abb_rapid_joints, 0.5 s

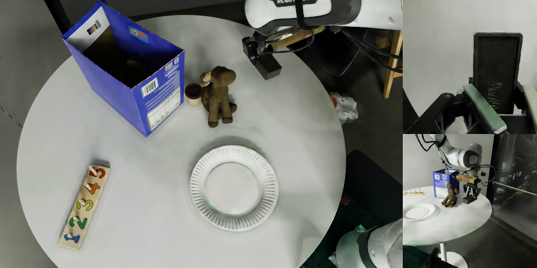R joints -7 12 -8 -118 3 129 -4, 561 -139 92, -1 2 -100, 22 97 2, 48. Camera 213 383 798, 34 -29 -89, -64 -77 1
MoveAbsJ [-6.5,11.6,-8.1,-117.7,3.4,128.6,-4.0], vmax, fine, tool0;
g_MoveTo 48.4;

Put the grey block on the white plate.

MoveAbsJ [-2.2,-18.2,-2.8,-150.7,-1.2,132.8,9.7], vmax, fine, tool0;
g_MoveTo 8.3;
